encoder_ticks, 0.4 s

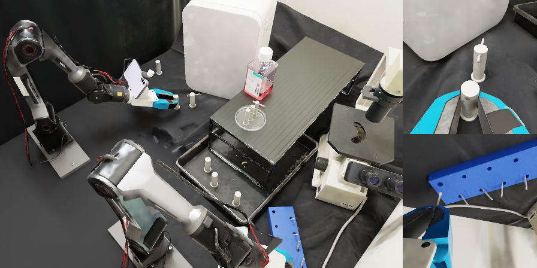R joints -72 79 -45 32 36 -75, 190 -581 82, 45 -35 -82, 83 49 25, 2. L joints -20 96 -21 -1 -39 136, 415 106 42, 81 -32 -49, -37 -93 0, 18. Camera -108 -562 904, 44 44 -79, 71 -71 0
1230,2943,1541,2413,2460,1190,2,1826,3136,1804,2040,1599,3597,18

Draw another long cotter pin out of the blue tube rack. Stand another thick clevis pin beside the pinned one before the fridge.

1232,2919,1516,2384,2497,1227,0,1826,3136,1806,2041,1596,3597,0
